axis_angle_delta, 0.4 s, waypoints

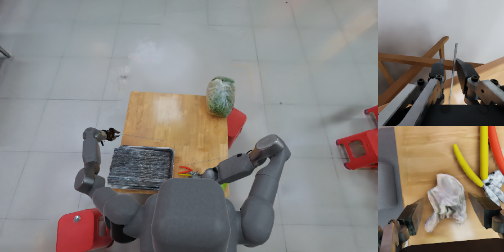R 202 -34 14, -1 26 -97, 100 4 0, 69. L 534 542 -16, 39 -20 -90, 91 -9 42, 19. Camera 43 10 1360, 39 1 -92, 6 -100 1

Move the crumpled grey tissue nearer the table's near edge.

right position: -0.1 0.1 0.1; rotation: 0.27 -0.10 0.96 0.4; gripper: 7.5
left position: 0.2 -0.1 0.2; rotation: -0.32 -0.94 -0.11 0.8; gripper: 2.6
